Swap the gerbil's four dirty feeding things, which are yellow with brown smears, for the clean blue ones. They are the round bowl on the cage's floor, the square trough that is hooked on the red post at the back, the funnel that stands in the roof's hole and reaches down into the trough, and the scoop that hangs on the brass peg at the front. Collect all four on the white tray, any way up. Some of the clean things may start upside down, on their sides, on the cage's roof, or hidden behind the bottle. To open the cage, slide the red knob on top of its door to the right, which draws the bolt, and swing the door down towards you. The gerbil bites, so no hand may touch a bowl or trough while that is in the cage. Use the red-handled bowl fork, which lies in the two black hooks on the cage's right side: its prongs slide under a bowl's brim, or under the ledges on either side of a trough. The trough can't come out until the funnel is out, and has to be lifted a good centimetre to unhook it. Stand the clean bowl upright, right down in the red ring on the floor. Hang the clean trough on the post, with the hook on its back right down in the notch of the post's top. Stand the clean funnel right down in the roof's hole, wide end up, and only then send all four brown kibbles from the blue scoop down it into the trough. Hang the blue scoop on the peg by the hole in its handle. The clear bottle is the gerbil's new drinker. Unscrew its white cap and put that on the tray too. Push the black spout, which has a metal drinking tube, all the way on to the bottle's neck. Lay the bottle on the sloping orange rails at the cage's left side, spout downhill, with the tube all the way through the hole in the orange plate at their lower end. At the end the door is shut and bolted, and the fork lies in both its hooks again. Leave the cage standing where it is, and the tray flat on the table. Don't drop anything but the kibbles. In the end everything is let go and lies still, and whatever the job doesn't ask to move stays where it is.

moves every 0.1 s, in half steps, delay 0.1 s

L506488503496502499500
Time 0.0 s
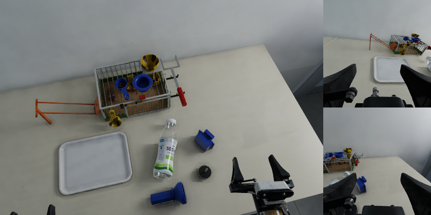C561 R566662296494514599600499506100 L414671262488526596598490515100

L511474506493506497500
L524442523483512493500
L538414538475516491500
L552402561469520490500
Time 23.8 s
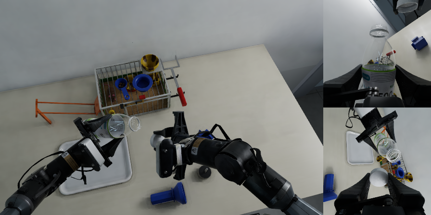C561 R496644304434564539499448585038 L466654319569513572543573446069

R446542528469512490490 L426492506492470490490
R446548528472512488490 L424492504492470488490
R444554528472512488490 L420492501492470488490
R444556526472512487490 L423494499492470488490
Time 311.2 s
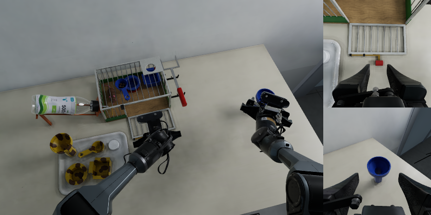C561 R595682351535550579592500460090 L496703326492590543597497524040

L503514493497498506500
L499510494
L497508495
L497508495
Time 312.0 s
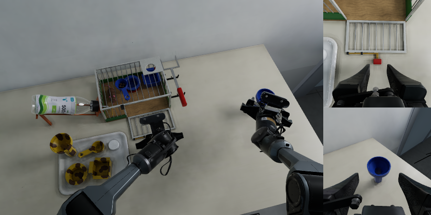C561 R595682351535550579592500460090 L497705325491590542597498524040

hold
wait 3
L500506502
L499510504
L498522510
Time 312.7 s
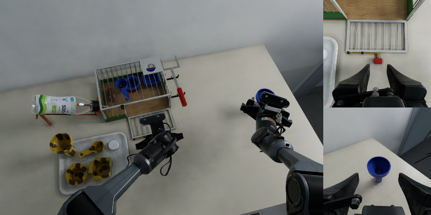C561 R595682351535550579592500460090 L497706325490590542597499524040

L495530513
L497526514
L499522516
L499516518
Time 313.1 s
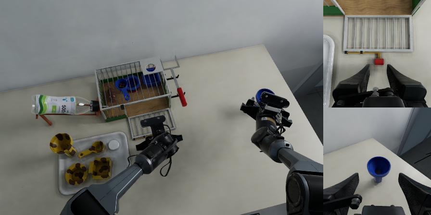C561 R595682351535550579592500460090 L496710325489591540597501524040

L499514518
L497514518
L497512516
L497510516
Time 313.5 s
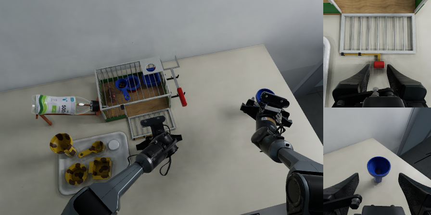C561 R595682351535550579592500460090 L496713327489591540597501524040

L499510516
L500506512
L500502510
L500500510
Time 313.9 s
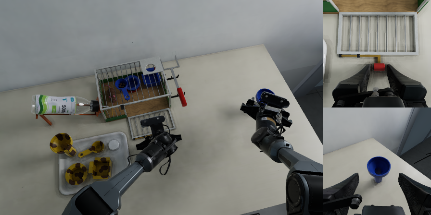C561 R595682351535550579592500460090 L496715327489591540597501524040

L498500508
L498498508503500496470
L498498508503500496470
L497500506502500498483
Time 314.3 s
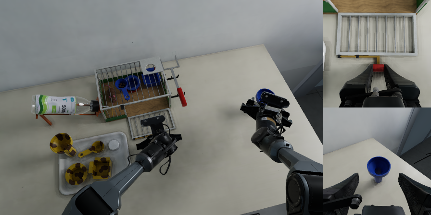C561 R595682351535550579592500460090 L496715328489591541597500524024

L497500504500500498488
L497500504500500498488
L497500504500500500488
L499500504
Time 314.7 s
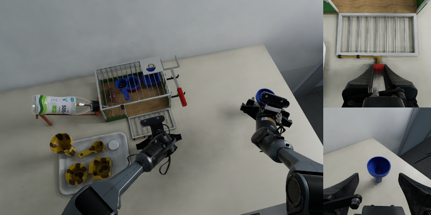C561 R595682351535550579592500460090 L496715328490591541597500524022

L497500504
L499500504
hold
hold
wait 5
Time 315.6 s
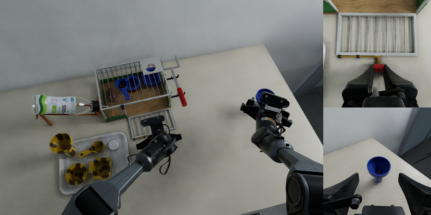C561 R595682351535550579592500460090 L496715328490591541597500524022

hold
L497486506508498502490
L494472509514498503490
L491444515524498505490
L488416520533498508490
L485392534539498509490
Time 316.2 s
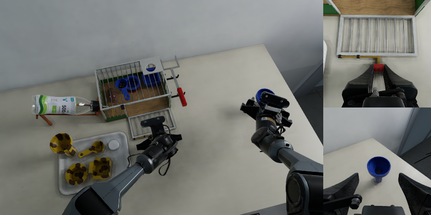C561 R595682351535550579592500460090 L496713328488588545597500525022

L481382545541500512490
L479388559541502512490
L477398569541502512490
L477414577541502510490
